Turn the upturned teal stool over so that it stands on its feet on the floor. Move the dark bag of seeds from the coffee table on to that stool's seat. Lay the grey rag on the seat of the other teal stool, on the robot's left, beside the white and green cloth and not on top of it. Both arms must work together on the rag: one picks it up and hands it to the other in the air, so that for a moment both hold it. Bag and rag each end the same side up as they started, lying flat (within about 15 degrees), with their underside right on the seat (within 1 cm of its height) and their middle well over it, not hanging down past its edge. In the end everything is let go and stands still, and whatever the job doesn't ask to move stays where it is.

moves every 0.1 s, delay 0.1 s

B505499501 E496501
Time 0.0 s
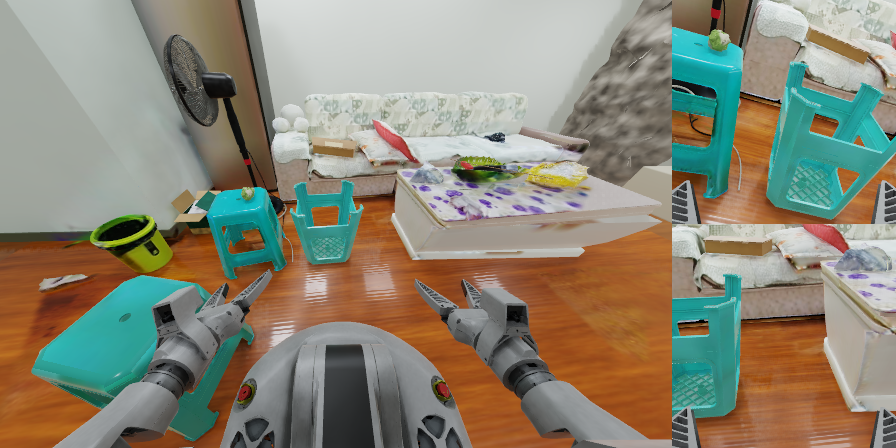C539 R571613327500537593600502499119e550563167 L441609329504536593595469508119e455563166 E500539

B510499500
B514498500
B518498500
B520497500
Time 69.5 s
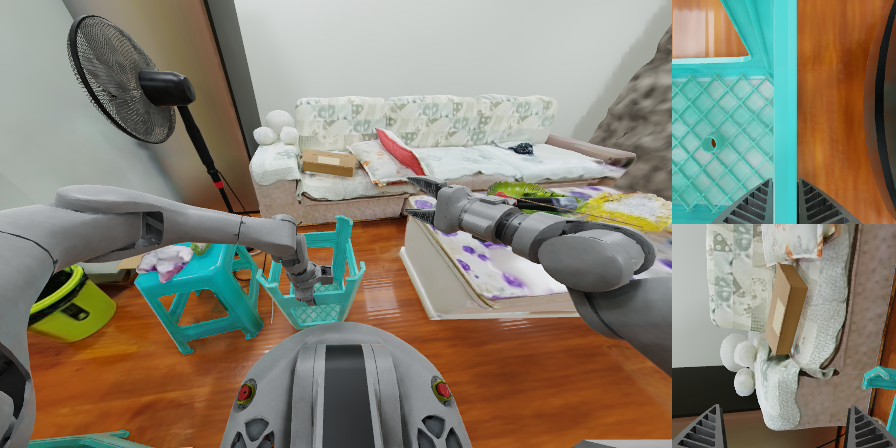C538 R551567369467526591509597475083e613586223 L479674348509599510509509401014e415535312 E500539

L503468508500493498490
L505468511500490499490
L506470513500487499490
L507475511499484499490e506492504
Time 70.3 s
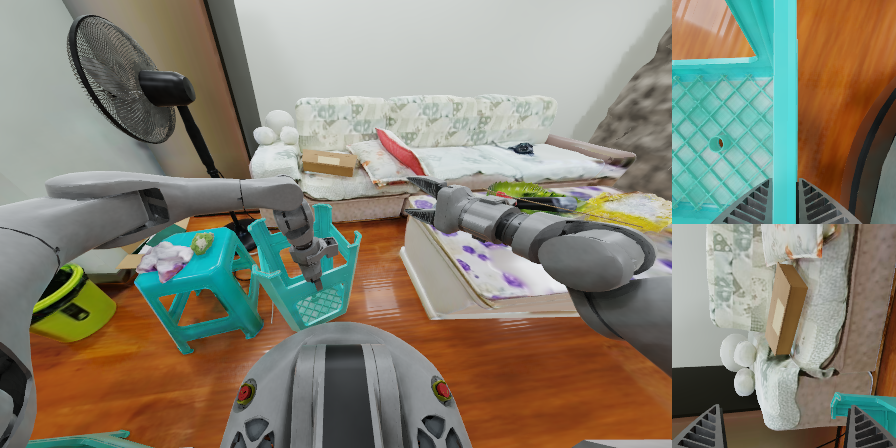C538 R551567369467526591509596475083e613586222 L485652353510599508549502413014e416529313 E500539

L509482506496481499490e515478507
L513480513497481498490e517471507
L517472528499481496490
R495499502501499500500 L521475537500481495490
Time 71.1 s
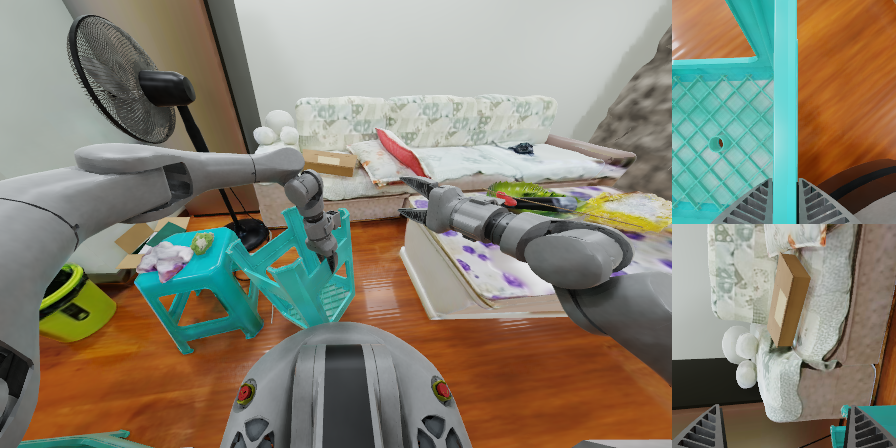C538 R544568371463524590510597478083e614586227 L498643364521598500585482450014e427522317 E500539

R480490512505496499500 L518489518499492494490
R471492515505494500500 L517489519498491493490
R469490518506493499500 L519490519497489492490
R470488519507493499500 L517492515496490491490
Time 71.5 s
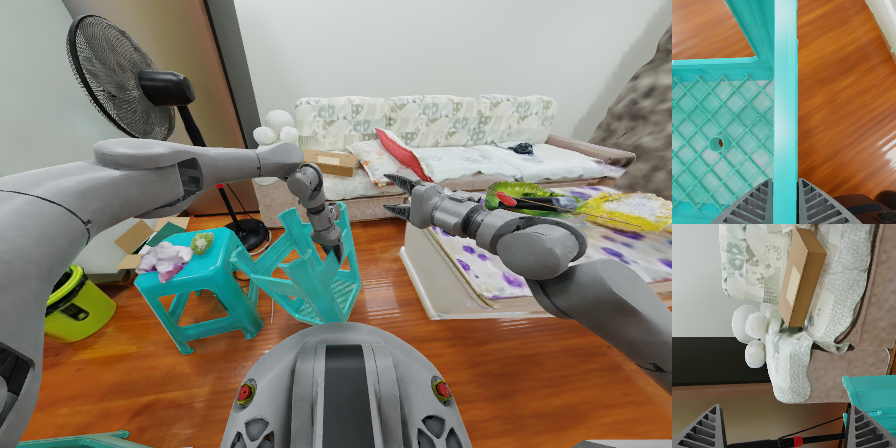C538 R535567375457521588511598482083e615586234 L502640370527596500588475460014e431521318 E500539

R468490518508493499500 L515492512497491490490
R468490519508493499500 L514491511497492489490
R481490513505496499500 L509494508498494493490
R482493513506495500500e492507516 L506493507498495492490
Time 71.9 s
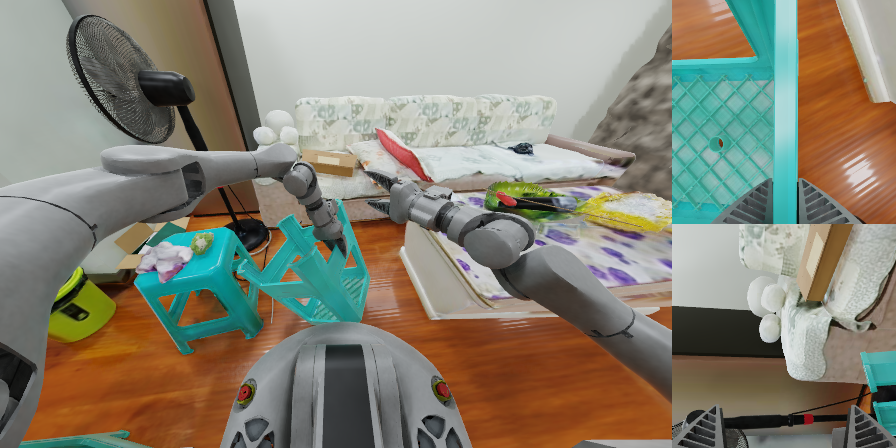C538 R523566381449514585512599491083e615586244 L508638374539592499588463471014e431524318 E500539

R474503514508492500500e488511515 L506492508497494489490
R471505516508492500500 L507490508497493487490e490503497
R474508516508491501500 L504492505497493487490
R474512516509489501500 L504489508497493486490
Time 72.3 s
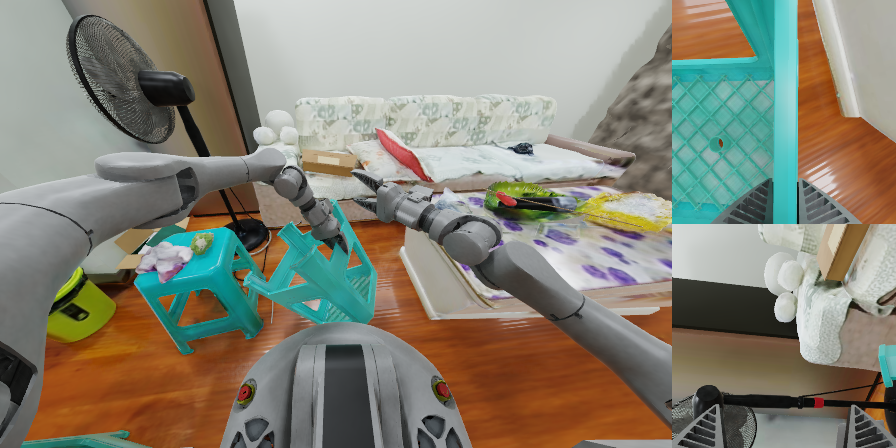C538 R512569386440507580512599501083e611589250 L509637376551586499584450479014e428526318 E500539

R480515513508490500500 L506488509498494487490
R484519510507488501500 L504491505497494485490
R486525508507485502500 L502491504497494483490
R492518506505490501500 L503492502497495487490
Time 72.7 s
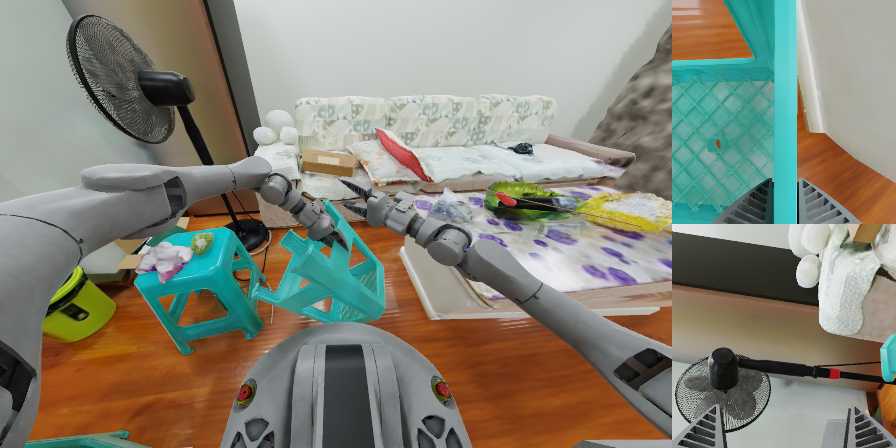C538 R503579390426497567508599514083e607591258 L510634379568573502573433489014e422530315 E500539

R499515503502489500500 L502491500498496486490
R501521497501484501500 L501487500498495482490
R511522494498482501500 L498481499497494478490
R517516492495483500500 L497477498498495478490
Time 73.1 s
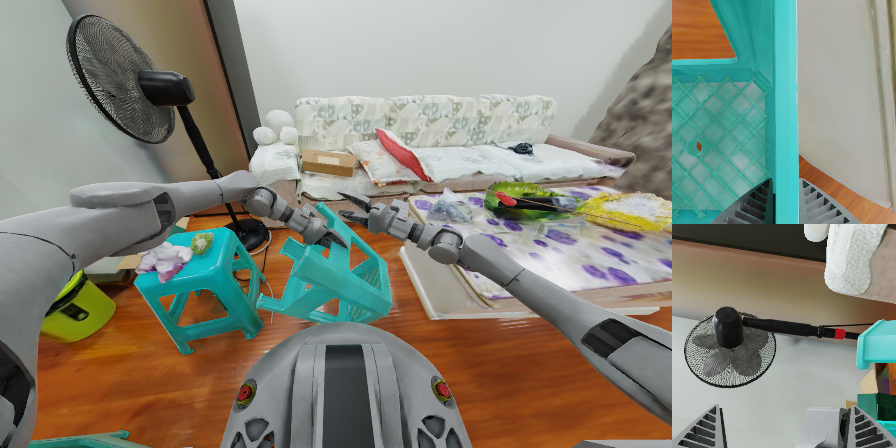C538 R504587388416495554504599515083e606589267 L510632378579561503561421494014e417535313 E500539

R522508490492486500500 L495472497499496480490
R522502491492489500500 L494474496499497483490
R519498492493491500500 L496475498499498486490
R510496496497495500500 L500481500499499491490
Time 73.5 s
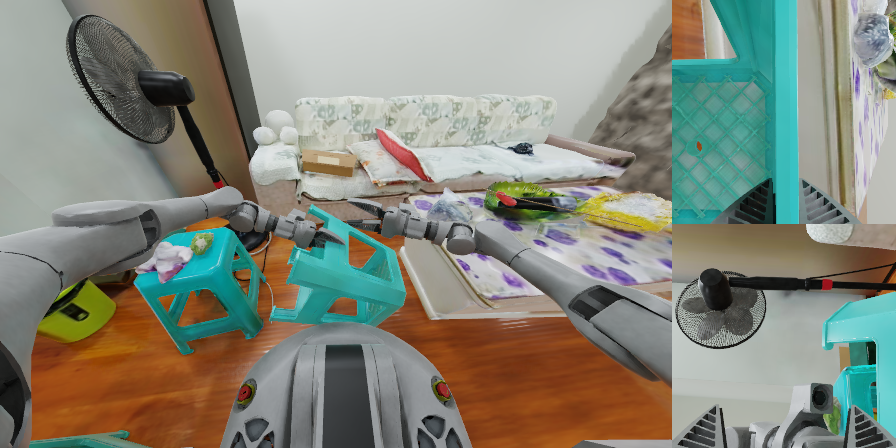C538 R512593383407501536502600503083e606583278 L507624376592539506539408498014e411541309 E500539

R508494497498497500500 L500482500500499492490
R507498494496496500500 L500481499500499492490
R509499495496496500500 L502478499500499491490
R508497497497497500500 L502480500501500493490
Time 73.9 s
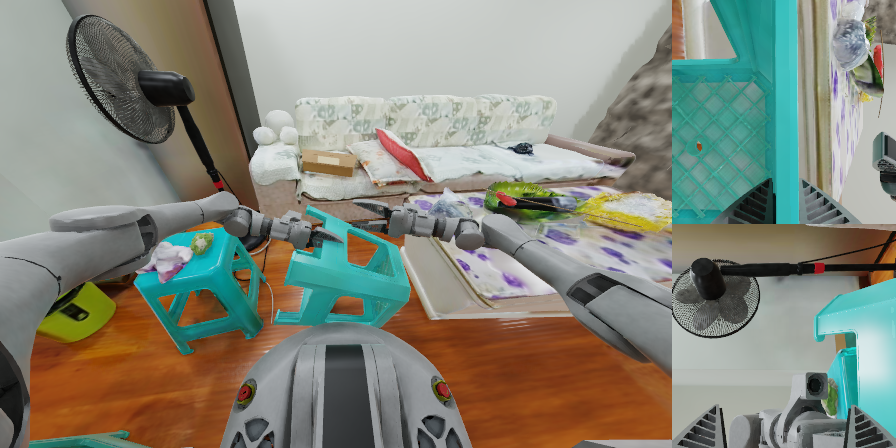C538 R515593382405502532502600499083e605580281 L505621375594534507534406499014e410542308 E500539

R505497497498498500500 L502482500500500494490
R503498497 L503484501500499495490
R503498497498498500500 L503484501500499494490
R504499497498498500500e505489505 L503483501500499494490e501497501
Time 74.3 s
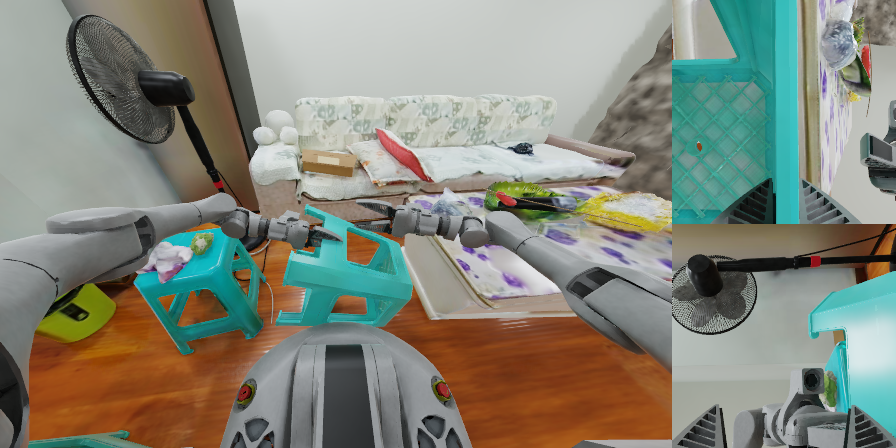C538 R517593381405503530502600496083e605579284 L505620374595530506530405499014e410542308 E500539

R504497498498498500500e507488505 L503482502501499494490e502496502
R507493502 L502481505502500495490
R504492502 L504477507502499494490
R501496499 L505483505501500496490
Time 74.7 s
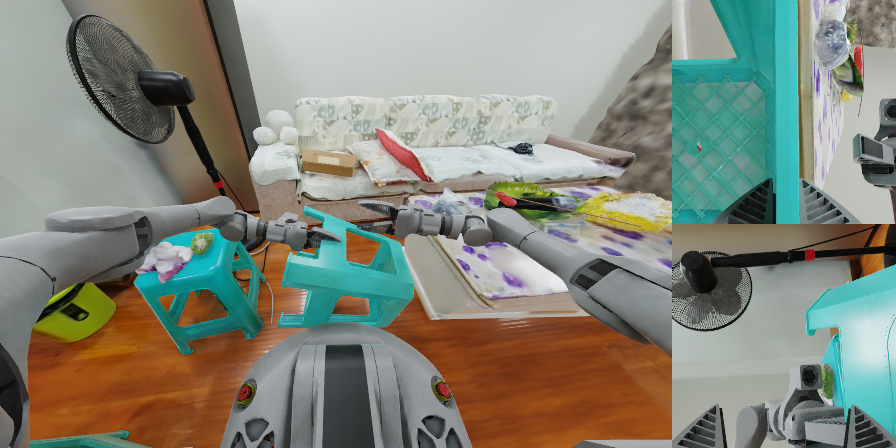C538 R519593380404505528503600494083e607576285 L504619373596527507527404499014e410542308 E500539

R500497499 L504487503501500497490
R499498499 L504486503501500497490
R499498499 L504486503500500497490
R499498499 L504488503500499497490
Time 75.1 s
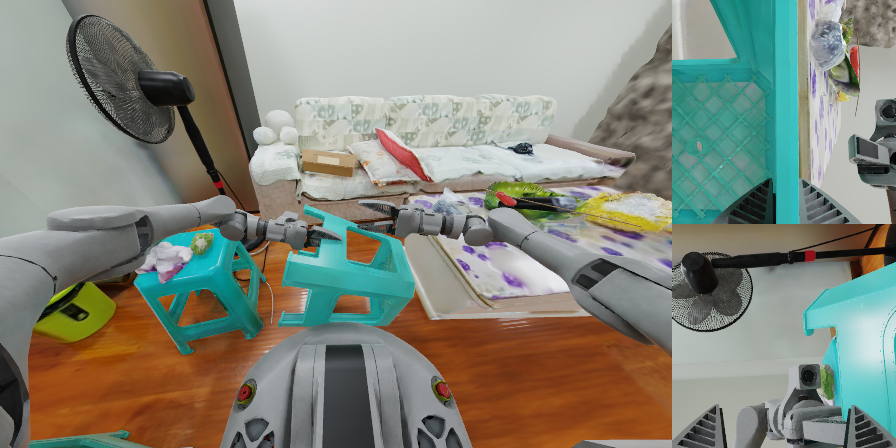C538 R519593380404504528503600494083e607576285 L505617374596526506526404499014e410542308 E500539

R499498499 L503492502
L501497501
hold
hold
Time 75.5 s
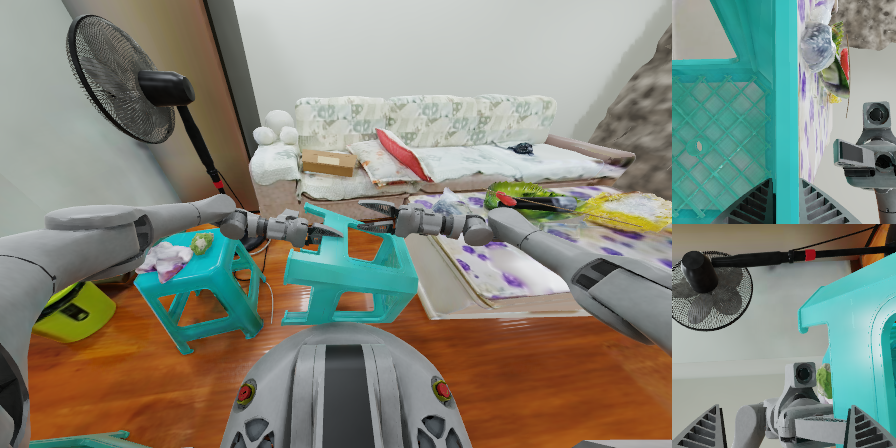C538 R519593380404504527503600494083e607576285 L506615374597524507524403499014e410541308 E500539

hold
R499508499499500501500
R499516499498500502500
R497531498498501503500
R496537497498501504500
R496531497498501502500
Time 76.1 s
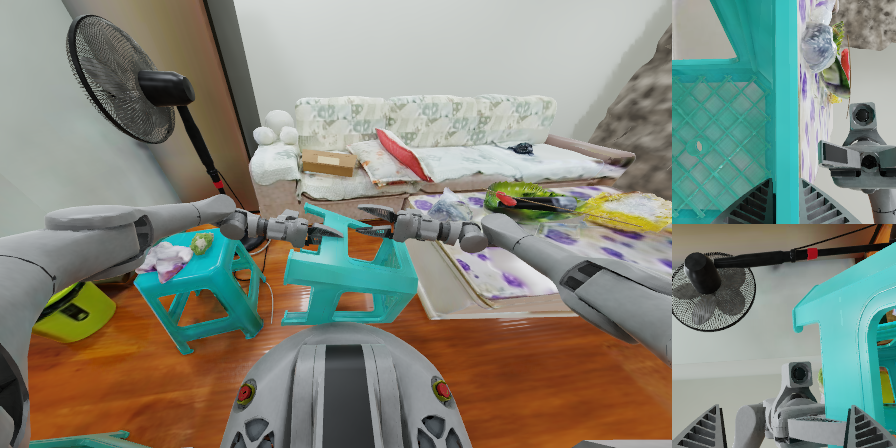C538 R518601379404500528498600492083e603579286 L505615374597524507524403499014e410542308 E500539

R493527500e492505502
R490532501e489505504
R486525505
R481514508
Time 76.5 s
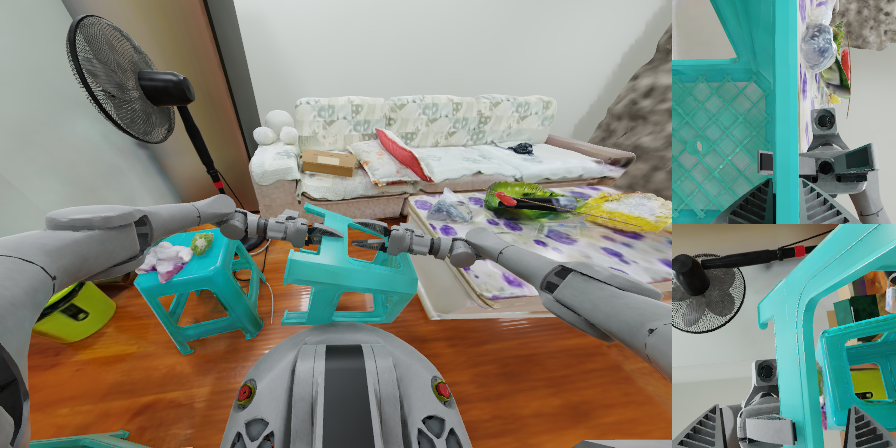C538 R515611378404500528497599490083e599581287 L505615374597524507524403499014e410542308 E500539

R477508508
R478504508
R485500506
R488499506
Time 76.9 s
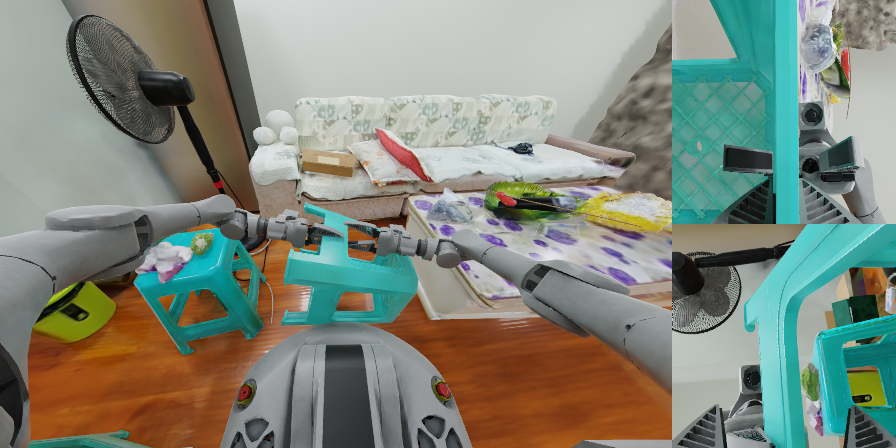C538 R506614380404500528498600490083e593583290 L505615374597524507524403499014e410542308 E500539

R489499506
R489498506
R492498506
R494498506
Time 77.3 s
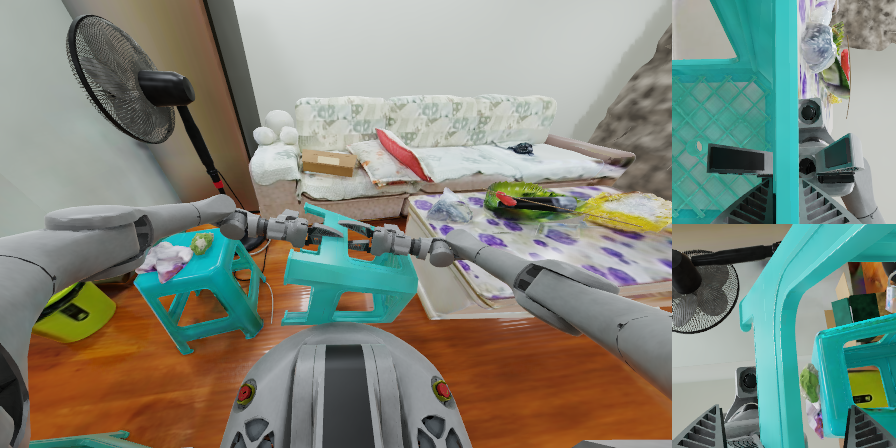C538 R502614381404500527498600490083e591584290 L505615374597524507524403499014e410542308 E500539

R495498506
R496498506
R497499506
R497499506e501497502
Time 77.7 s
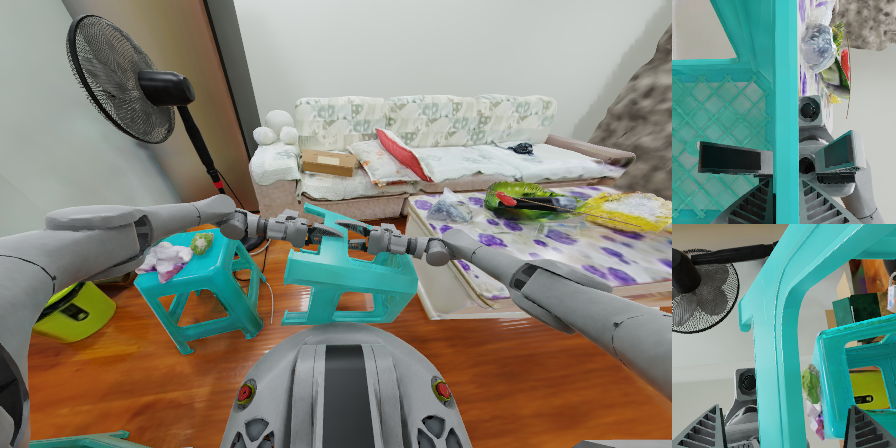C538 R499614382404500527498600490083e590584291 L505615374597524507524403499014e410542308 E500539

R496499505e502497502
R500498505501501500460
R501498503500501500460
R501501502500501500460
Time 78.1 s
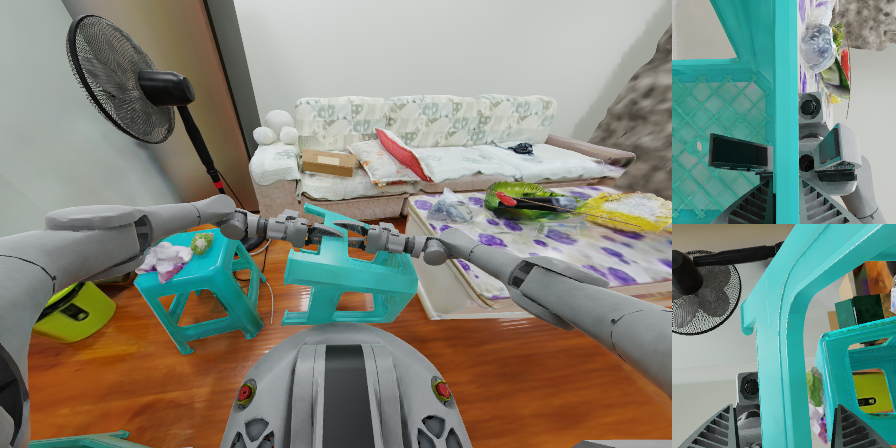C538 R498614383404500528497600490053e590583291 L506615374597524507524403499014e410542308 E500539

R501500502500501500461
R501499501500500500469 L499502499
R501501500500500500473 L499504498
R501501500500500500473 L499504498
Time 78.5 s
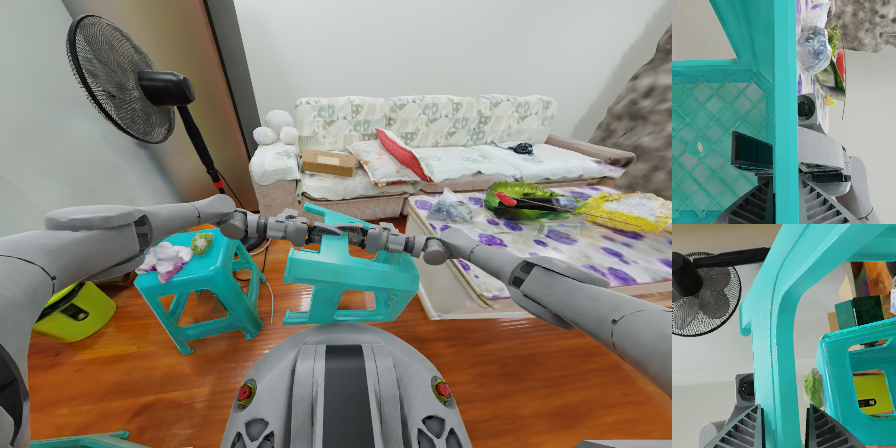C538 R498613383404500528497599490028e590583291 L506613375597523508523403499013e410541308 E500539

R501502501500500500474 L499504498
L499504498
L499503499
L500502499
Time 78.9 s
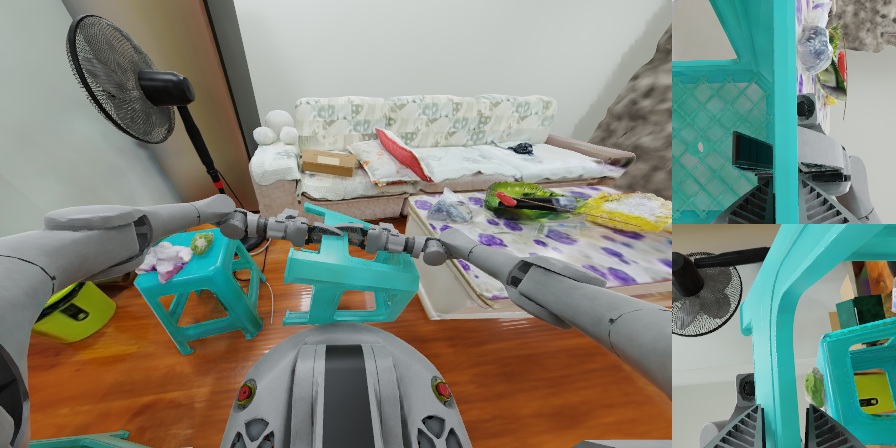C538 R498613383404499528496599490028e589583292 L506614375597523508523403499013e410541308 E500539

L500502498
L499502498
L499501499
L500501499
L500501499
L500502498500501500540
L500502498500501500540
L499502499500500501534
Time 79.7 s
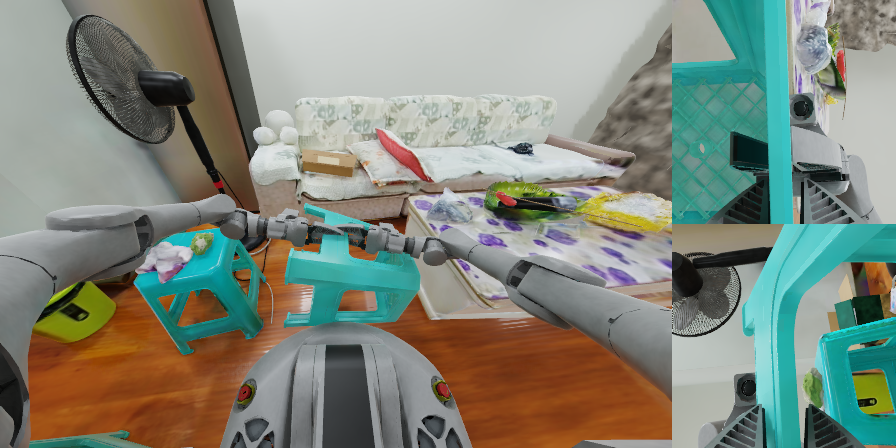C538 R498614383404500528497599490024e589583292 L506614375597523507523403499033e410542308 E500539

R499495501501500500481 L499502498500500501509
R499495500501500501481
R500495501501501501481
R500497501
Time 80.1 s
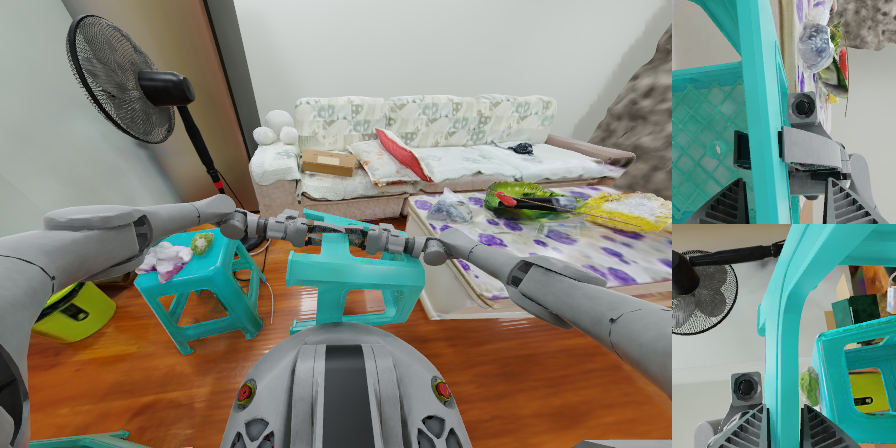C538 R498614383404500528498600490021e590583292 L506614374597523507524403499053e410541308 E500539

hold
L495499500
L490498500
L479496499
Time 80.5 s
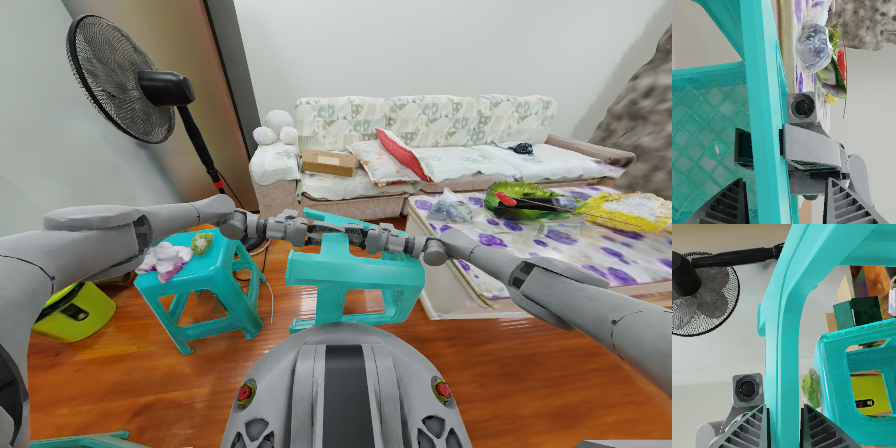C538 R498614383404500528497600491021e590583291 L504614374597523507523403498053e409541308 E500539

L471493498
L465490499
L463489499
L472491500
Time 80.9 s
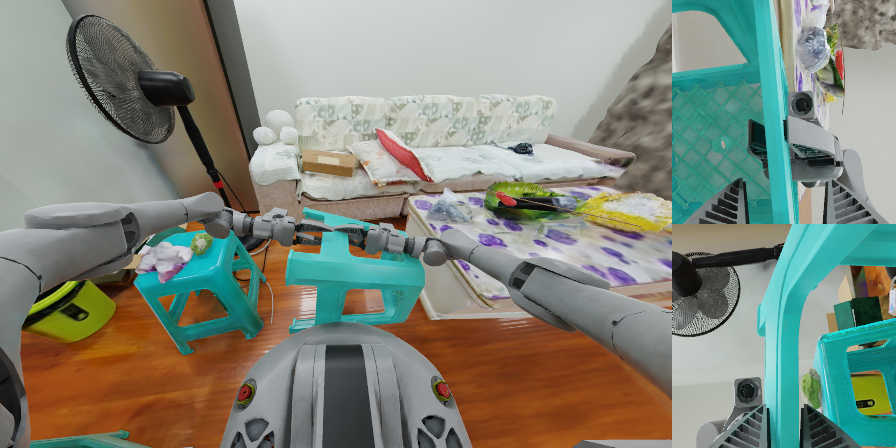C538 R498614383404500529497600491021e590583291 L492611373597523507523403498053e406539306 E500539

R499500502500499499490 L473487500501499501500
R498502503500499497490 L469484499502498501500
R497501501500499496490e504495503 L472484499
R495502502501498494490 L473482499503498500500
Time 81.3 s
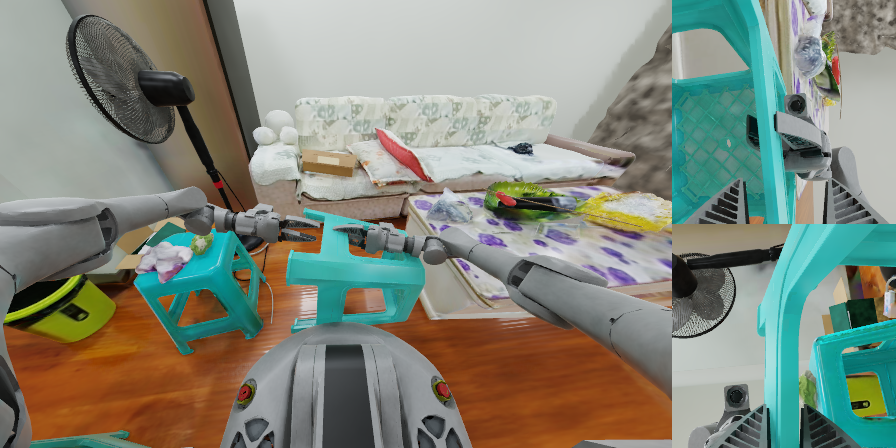C538 R498615384404502528500600490021e590583292 L483607373597524509524403497053e402535303 E500539

R495504506502498491490 L472478500504497501500
R494504508502498491490 L471478501505497501500
R492504508502498490490 L472476502505496500500
R491506510503497488490 L471475501505496501500
